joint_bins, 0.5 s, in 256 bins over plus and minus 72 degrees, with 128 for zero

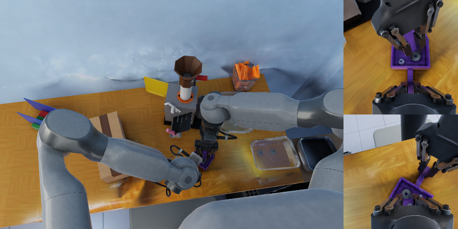R joints 33 52 -94 97 8 23 -66, 346 -134 27, -31 5 -95, 23 97 -3, 19. L joints 154 78 -86 -112 -129 14 -53, 310 -83 12, 25 -24 -94, -70 -71 0, 12. Camera 103 34 990, 44 -6 -90, -13 -99 0

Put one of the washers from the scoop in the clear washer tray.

143 100 124 143 120 137 122 45 128 128 128 128 128 128 128 0
